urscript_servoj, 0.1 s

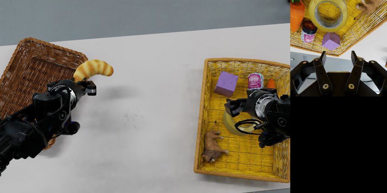R joints 72 -48 4 91 114 -34 27, 455 -242 159, 49 17 -86, -33 94 0, 64. L joints -80 37 2 -78 -124 24 -31, 532 220 176, 61 -13 -78, 14 99 -5, 31. Camera 99 56 1167, 35 -2 -94, -7 -100 0
servoj([1.2496, -0.8397, 0.0704, 1.5822, 1.9966, -0.6008, 0.4680]) # right
rq_move(68) # right
servoj([-1.3892, 0.6495, 0.0431, -1.3562, -2.1683, 0.4171, -0.5473]) # left
rq_move(164) # left

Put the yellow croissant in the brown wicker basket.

servoj([1.3013, -0.8227, -0.0527, 1.4825, 2.1352, -0.5749, 0.5523]) # right
rq_move(82) # right
servoj([-1.2880, 0.6486, 0.0301, -1.2238, -2.2481, 0.3120, -0.5735]) # left
rq_move(255) # left
